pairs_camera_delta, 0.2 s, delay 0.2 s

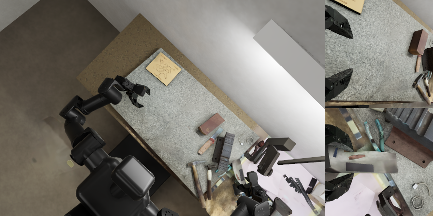R 510 463 1312, -6 -7 100, 97 -22 4, 57. L -99 -46 1301, 50 40 77, -47 87 -15, 78. Camera 1407, 1 -16 -99

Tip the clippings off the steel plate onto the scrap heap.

R: position x=-1 y=-4 z=+0 rotation rx=+12.7 ry=-2.8 rz=+0.1 grip=-17 | L: grip=+1
